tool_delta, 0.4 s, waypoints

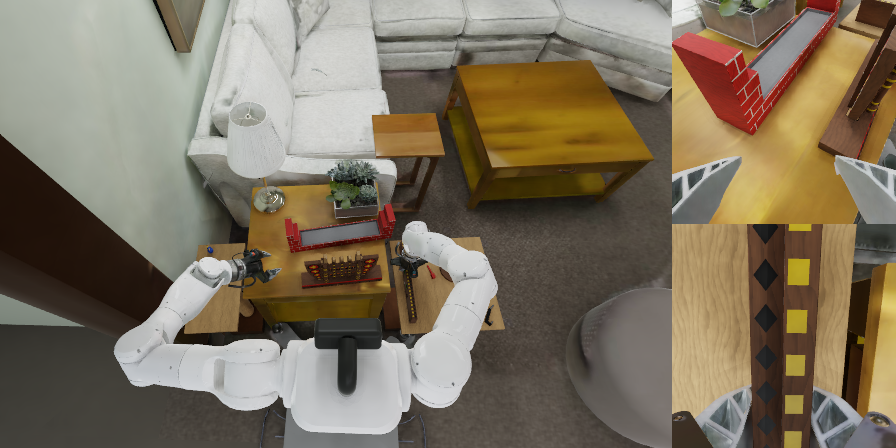R 273 1368 568, 1 100 1, -100 1 -3, 22. L -254 1240 537, 58 68 45, 62 0 -79, 69. Camera 1389, -1 87 50, 100 1 0

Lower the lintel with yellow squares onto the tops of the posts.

R499497470500500500478 L500500500500500500501
